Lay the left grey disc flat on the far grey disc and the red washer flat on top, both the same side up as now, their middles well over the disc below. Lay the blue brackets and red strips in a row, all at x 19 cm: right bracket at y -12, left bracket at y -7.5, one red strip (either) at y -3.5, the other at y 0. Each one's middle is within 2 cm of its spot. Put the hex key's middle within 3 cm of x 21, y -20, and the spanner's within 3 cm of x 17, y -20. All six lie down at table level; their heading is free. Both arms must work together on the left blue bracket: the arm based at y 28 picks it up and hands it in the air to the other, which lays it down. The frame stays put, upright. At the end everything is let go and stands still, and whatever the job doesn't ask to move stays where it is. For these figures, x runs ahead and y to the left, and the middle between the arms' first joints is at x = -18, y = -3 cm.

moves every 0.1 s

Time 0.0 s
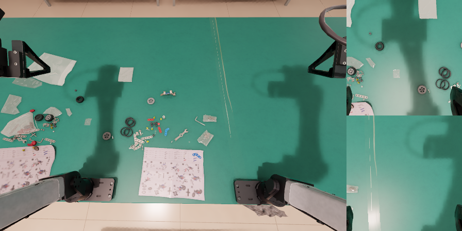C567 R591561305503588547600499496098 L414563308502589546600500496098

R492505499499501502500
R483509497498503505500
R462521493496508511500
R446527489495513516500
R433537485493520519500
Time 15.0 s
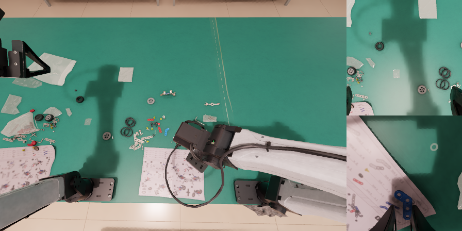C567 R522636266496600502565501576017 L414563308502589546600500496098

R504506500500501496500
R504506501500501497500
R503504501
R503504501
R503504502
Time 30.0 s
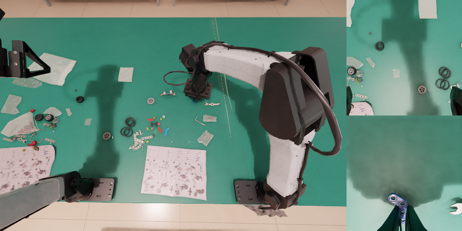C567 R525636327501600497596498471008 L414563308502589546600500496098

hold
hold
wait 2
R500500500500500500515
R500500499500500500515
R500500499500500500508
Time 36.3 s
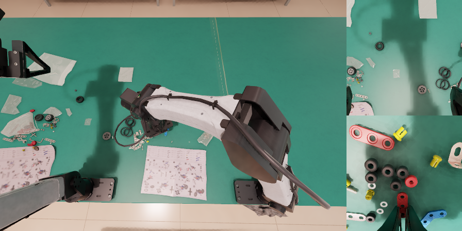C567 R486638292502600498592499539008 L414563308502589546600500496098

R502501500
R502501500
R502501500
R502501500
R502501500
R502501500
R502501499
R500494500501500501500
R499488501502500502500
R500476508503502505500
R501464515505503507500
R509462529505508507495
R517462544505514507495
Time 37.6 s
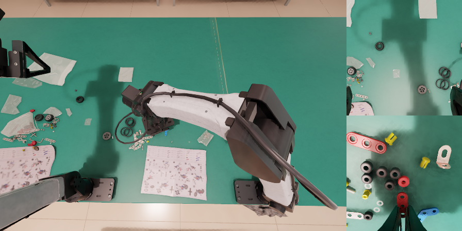C567 R488636295501600498594500535008 L414563308502589546600500496098

R526467560504519505495
R528470568504522505508
R525476569505522505500
R526490564503521503500
R520503546501515500500
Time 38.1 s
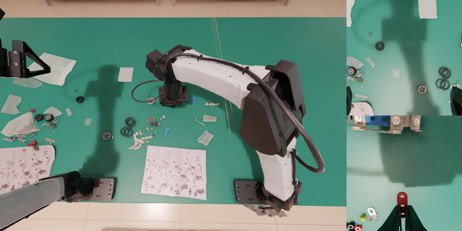C567 R501631319499600500600501506008 L414563308502589546600500496098

R513507534501511500500
R504500520502506501500
R499492514503503502500
R498488513504501502500
R497488513504501503500
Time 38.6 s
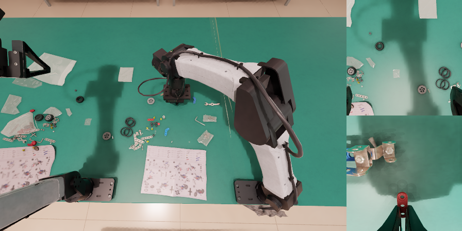C567 R504635322500600498600500500008 L414563308502589546600500496098

R498488513503501502500
R498488512503501502500
R499491510503501502500
R501497505
R501498502
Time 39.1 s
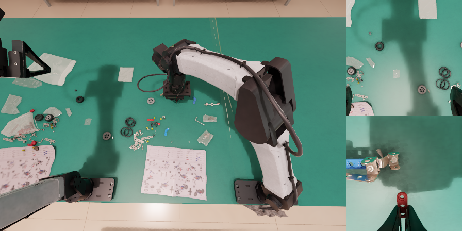C567 R503632325499600500600501499008 L414563308502589546600500496098

hold
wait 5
R499503502499500499500
R499508504
R499513504498500498500
R502519500496500497500
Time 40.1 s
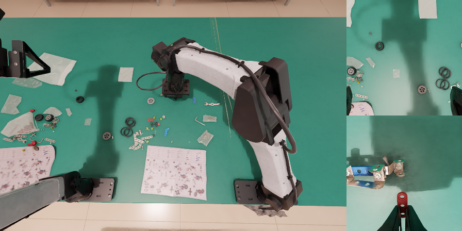C567 R502632327498600501600502499008 L414563308502589546600500496098

R503518498496500497500
R503514497497500497500
R502510498498499498500
R501508498
R501508498
R501507498
R501507498
R501507498
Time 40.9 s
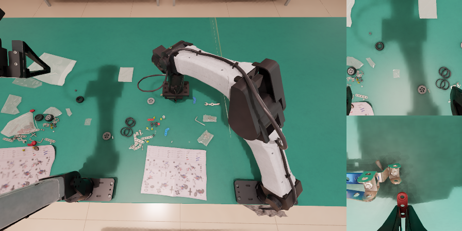C567 R503635327500600499600500498008 L414563308502589546600500496098

R501507498
R501506498
R500504499
hold
hold
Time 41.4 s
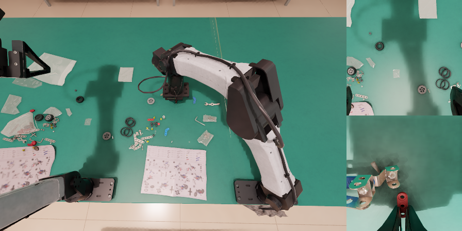C567 R503637326501600498600499499008 L414563308502589546600500496098

hold
hold
hold
R500499499500500500515
R500500499500500500515
R500500499500500500508
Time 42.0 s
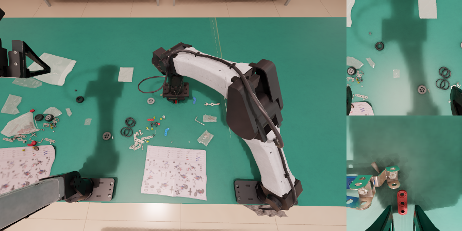C567 R503637326501600498600499499022 L414563308502589546600500496098

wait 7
R500494500501500501500
R499487501502500502500
R500477500504497503500
R501468499506494505500
R512467487507480505500
R520468479508467505500
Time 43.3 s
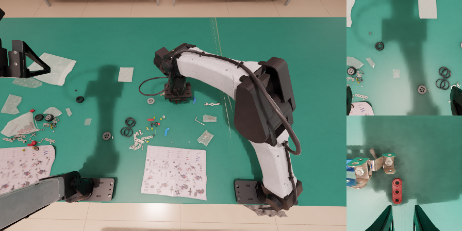C567 R505634323499600500600501509022 L414563308502589546600500496098

R531474467508452502488
R537481462508442501488
R540486460507439499500
R539487463507439498505
R530494473505451498506
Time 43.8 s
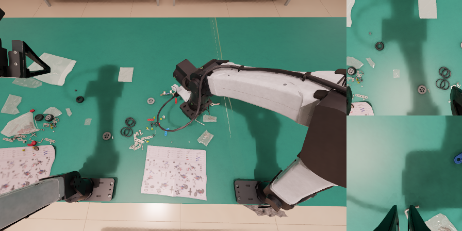C567 R521631307497600504572499569014 L414563308502589546600500496098

R522500480502461498500
R513506489500476498500
R508507494499486499500
R503501499500493501500
R502500500500497501500
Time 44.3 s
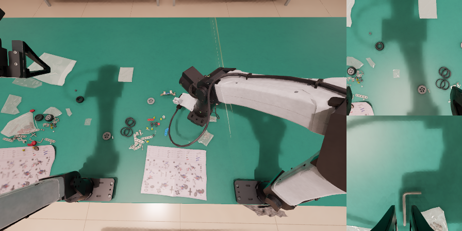C567 R525633303499600503551498586016 L414563308502589546600500496098

R502500499
R502499499
R502499499
R502500499
hold
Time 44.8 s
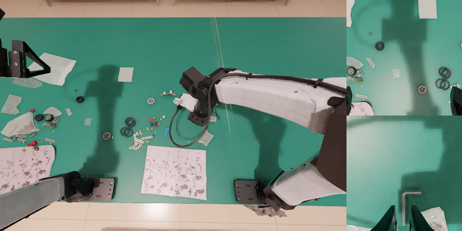C567 R525634302499600502551499586016 L414563308502589546600500496098

hold
R499497500
R499497501
R499497501
R499497501
R499497501
R499497501
hold
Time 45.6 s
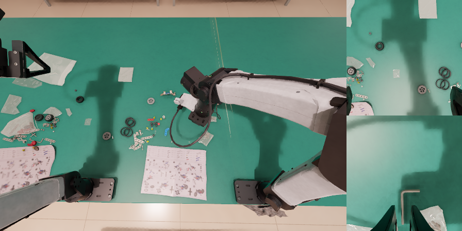C567 R526633303499600503551498586016 L414563308502589546600500496098

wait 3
R502504499499500499500
R504508497498501498500
R506512496497501498500
R506515494496501497500
R506515494495501497500
R504516494495500497500
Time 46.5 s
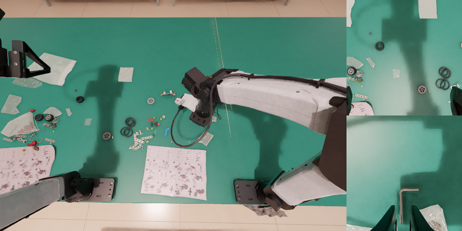C567 R527634302499600502551499586016 L414563308502589546600500496098

R504516494495500497500
R504516494495500496500
R504516494495500496500
R503516494495500497500
R503515494495500497500
R503515494495500497500
R503512495496500497500
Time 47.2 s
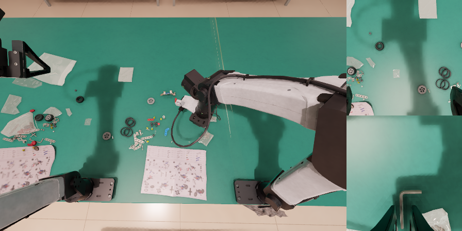C567 R528637302501600499552500586016 L414563308502589546600500496098

R502506497
R501502498
hold
hold
R500501499500500500484
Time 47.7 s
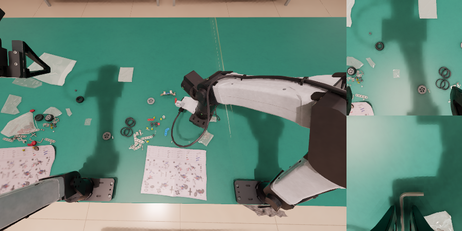C567 R528638301502600498552500586009 L414563308502589546600500496098

R500501500500500500484
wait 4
R499495501502500501505
R497488503503500503500
R498476510507498505500
R499464518510496507500
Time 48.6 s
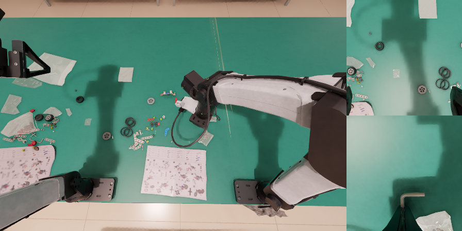C567 R528637302501600499551500586002 L414563308502589546600500496098

R510462537511486506500
R520466554510478504500
R530475571508468501500
R534485578506460498500
R531504562500462497500
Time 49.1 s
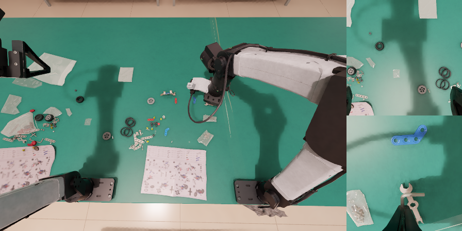C567 R540631324499600504528497596002 L414563308502589546600500496098

R524513547497466497500
R511512527498475498500
R501507516500484500500
R497500510501491500500
R497496511502495501500
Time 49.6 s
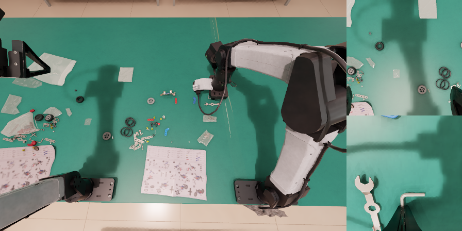C567 R545638330502600496505504600002 L414563308502589546600500496098

R497494511503497501500
R497494510503498501500
R497494510503499501500
R497495509
R497495510
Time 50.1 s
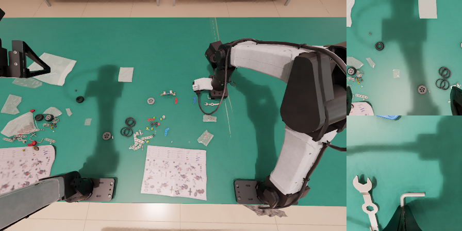C567 R545638330502600497503503600002 L414563308502589546600500496098

R497495508
R498495506
R499497503
R499498502
hold
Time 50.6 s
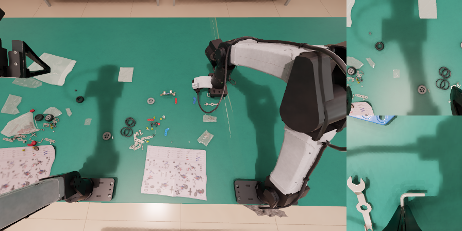C567 R545637332501600498502502600002 L414563308502589546600500496098

hold
hold
hold
R500500500500500500521
R500500500500500500521
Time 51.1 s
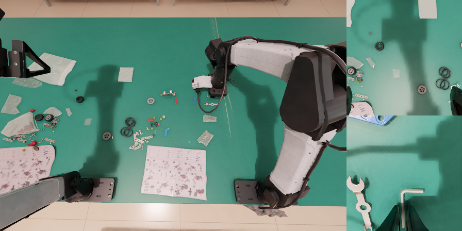C567 R545637332501600499502501600016 L414563308502589546600500496098

R500500500500500500512
hold
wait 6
R499492502502500501500 L509506500499505501500
R499485503504500501500 L517513500498511503500
R499472504506501504500 L539532499495525507500
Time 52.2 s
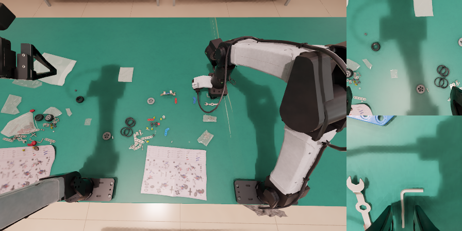C567 R545637332501600499502501600022 L418566309505589544599501488098

R499459504508503508500 L556545497493536510500
R500449498509508518500 L570562495492547514460
R501446491509514527500 L574573496492552516460
R503452479506517536500 L575581494493555517460
R501459472504519543500 L575586495493556518460
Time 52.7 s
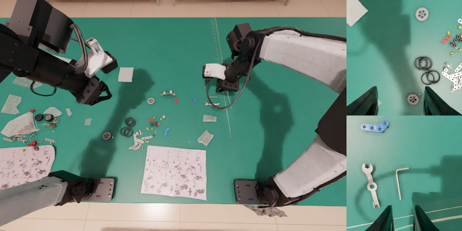C567 R547621332475596512517492598022 L450593309516594529569510428037

R498464468503516545500 L571588494493556519470
R494464467503513545500 L568587493494555519490
R490469472502508536500 L549577492493544516500
R489475477500505528500 L532567491492535515500
R489483484499502518500 L512546493493521511500
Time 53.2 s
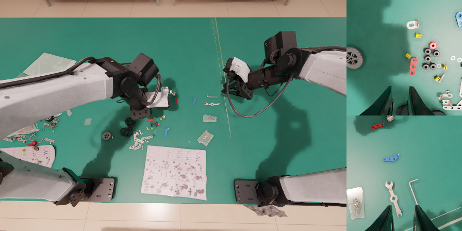C567 R548612325440577524535498594022 L474626307509599508513507401017

R492489487499501512500 L503531495495512508500
R494492490499501507500 L501513500499506504500
R497494491499501505500 L501505501500504502500
R498494491500501504500 L502502501
R499495492500501503500 L502502501
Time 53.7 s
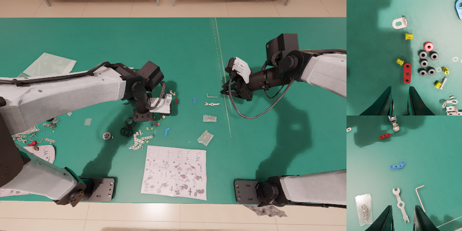C567 R547610323435573523535501594022 L474631307504600505506505400017

R499495494 L502502501
R500498497 L502502501
R500500498 L502501501
L502500501
L502499502
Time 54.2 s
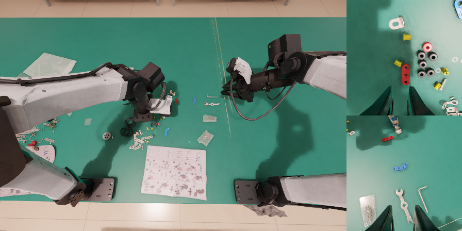C567 R547609322434572523536502593022 L474631306503600504504504400017

L502499502
L502499502
L501499501
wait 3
L497506500499499501500
L494512500497499502500
L492517498495499504500
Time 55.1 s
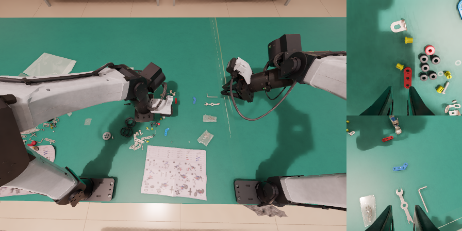C567 R547609322434572524536502593022 L474633307503600504504503400017

L491518497495499504500
L493514497496500503500
L493511498497499502500
L494508498497499502500
L494507498497499502500
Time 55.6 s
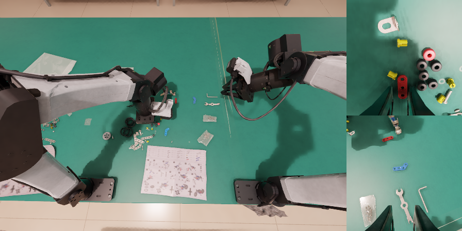C567 R547609322434572524536502593022 L474638306499600499503500400017

L494505498
L494503499
L494503499
L495503499
L494503499
L494503499
L495503499
L496502499
L497502499
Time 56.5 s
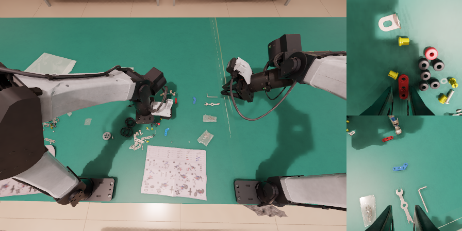C567 R547609322434572524536502593022 L473638306499600499504499400017

L497502499
L498502499
L498502498
L498502498
L498502499500500501491
L498502499500500501491
L499502498
L500502497
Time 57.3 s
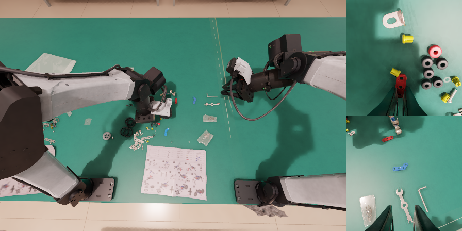C567 R547609322434572524536502593022 L473638307499600499505499400009

L500502497
L500502497
L500502497
L500501497
L500501497
L500502497
L501495499501500499500
L502489500503500497500
L507476504506497494500
L512464507509495492500
L518462513509482491495
L523464518507469491495
L529472524504455492495
L534478526502446493495
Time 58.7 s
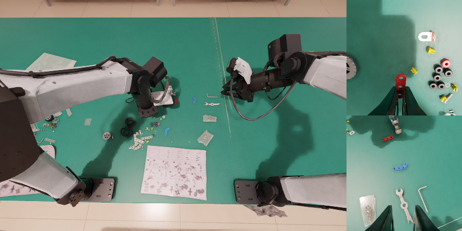C567 R547609322434572524536502593022 L477631312503600504535503406009

L535487524499440494495
L534489522498437495508
L535487524500436495500
L536486525501435495500
L534489523501438495500
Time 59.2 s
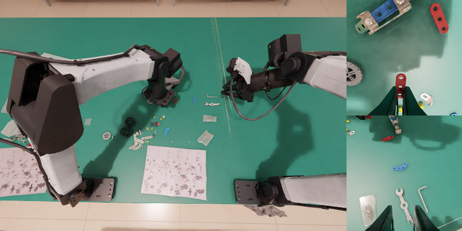C567 R547609322434572524536502593022 L488632320500600501589500455009

L532492521501440496500
L526496515501453496500
L522498511502464496500
L516494506502478496500
L514489505503487496500
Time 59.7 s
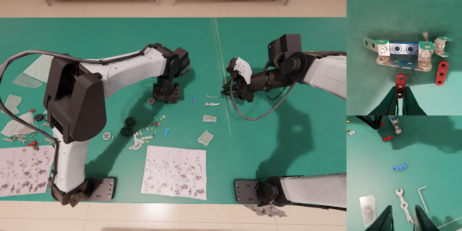C567 R547609322434572524536502593022 L493635324499600499600501503009

L513486504503494496500
L512485503503497496500
L511487502503499496500
L511487502503499497500
L510488502503500497500
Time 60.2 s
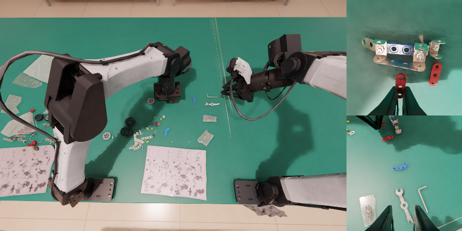C567 R547609322434572524536502593022 L495634324500600501600500507009

L507490502502500497500
L503493501
L501494501
L501494502
L500495502
L500494502
L500495502
L500495501
L500495501
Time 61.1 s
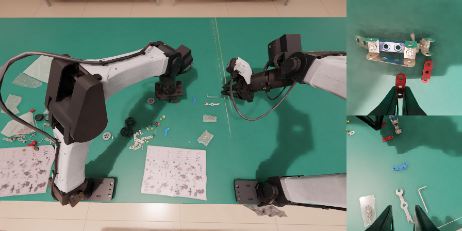C567 R547609322434572524536502593022 L496633324501600502600498507009

L500496501
L500498500
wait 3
L498505503499501501500
L496509506498502502500
L497513506498503502500
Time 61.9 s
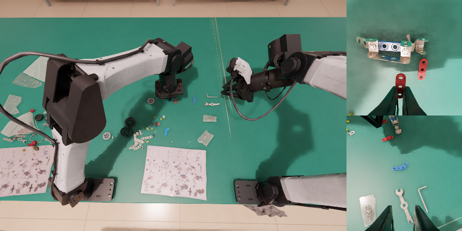C567 R547609322434572524536502593022 L497631325503600503600497506009

L495520504497503503500
L493525500495502505500
L493527499494502505500
L494526498495501505500
L494524498495501504500
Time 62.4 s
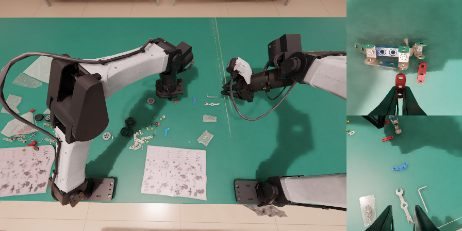C567 R547609322434572524536502593022 L497632326502600503600498504009

L494522498496501504500
L494522498496501504500
L494521498496500504500
L494521498496500504500
L494522498496500504500
L494518499496500503500
L495511500498500502500
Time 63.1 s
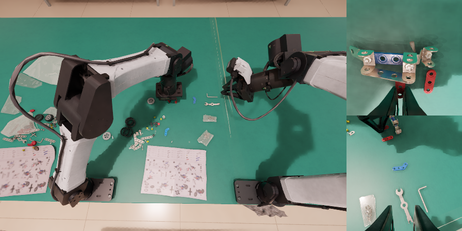C567 R547609322434572524536502593022 L495637325499600499600501504009

L498503501
hold
hold
hold
L500500499500500500515
L500500499500500500515
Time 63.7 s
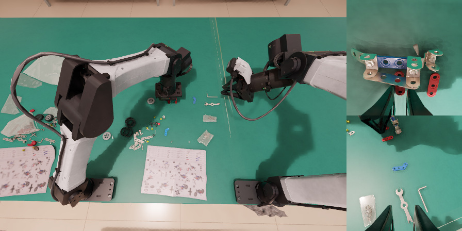C567 R547609322434572524536502593022 L495637326499600499600501504019

L500500499500500500508
hold
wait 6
L500494500501500499500
L502488501502500498500
L504477498504501496500
